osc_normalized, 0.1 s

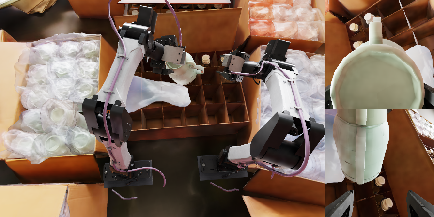R 371 -208 502, 56 68 -47, 79 -28 55, 56. L 389 -18 527, 14 -64 -75, -87 29 -41, 85. Camera -15 48 1099, 34 -2 -94, -7 -100 -1

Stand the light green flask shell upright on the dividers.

[0.002, -0.001, 0.002, -0.001, -0.003, -0.003, -0.22, -0.001, 0.000, -0.003, -0.002, 0.001, 0.005, 0.00]
